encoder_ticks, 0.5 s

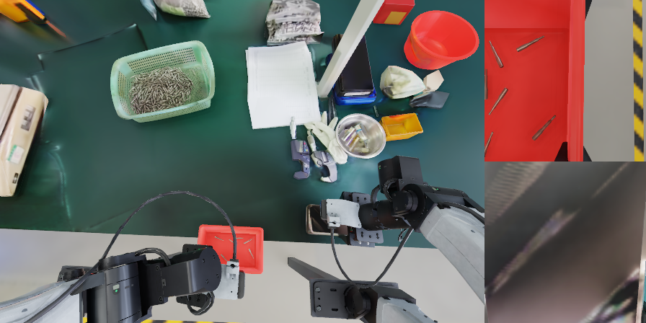R joints -5 79 38 -53 -14 -94, 179 -287 29, -5 24 -97, 100 -3 -6, 73. L joints -74 77 43 -31 9 14, 60 15 77, -3 -45 -89, -100 0 3, 3. Camera 137 -41 609, 31 3 -95, 4 -100 -1
1989,2945,2476,1447,1892,982,73,1207,2919,2538,1697,2147,2205,3

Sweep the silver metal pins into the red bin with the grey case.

1982,2964,2461,1496,1877,956,62,1468,2975,2578,1709,2225,2457,0
